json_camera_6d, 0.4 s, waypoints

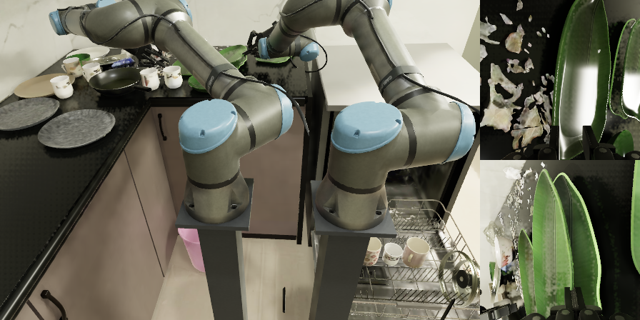R 25 -453 1433, -78 28 56, 53 77 35, 3. L -313 -403 1397, 79 39 48, 60 -67 -44, 24. Camera 1393, -5 -80 -60
{"right": {"position": [0.025, -0.453, 1.433], "rotation": [0.341, -0.567, 0.749, 0.529, 0.775, 0.346], "gripper": 0.003}, "left": {"position": [-0.313, -0.403, 1.397], "rotation": [-0.148, -0.629, 0.763, 0.598, -0.672, -0.438], "gripper": 0.024}}

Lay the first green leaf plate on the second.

{"right": {"position": [0.023, -0.440, 1.443], "rotation": [0.341, -0.567, 0.750, 0.529, 0.775, 0.346], "gripper": 0.000}, "left": {"position": [-0.313, -0.404, 1.397], "rotation": [-0.147, -0.628, 0.764, 0.597, -0.672, -0.438], "gripper": 0.024}}
